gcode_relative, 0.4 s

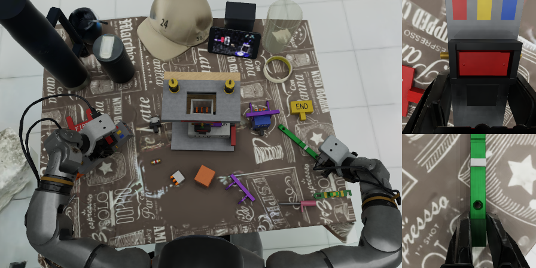R 271 -316 13, 32 33 -89, 73 -68 1, 14. L 300 274 65, 21 -27 -94, -79 -61 0, 44. Camera 103 1 873, 27 2 -96, 1 -100 -2

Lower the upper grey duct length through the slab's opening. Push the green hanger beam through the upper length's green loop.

T1 G91 G1 X-0.5 Y1.0 Z-1.0 A0.3 B0.2 C0.1 S0.0
T2 G91 G1 X0.0 Y0.0 Z0.0 A0.0 B0.0 C0.0 S0.0
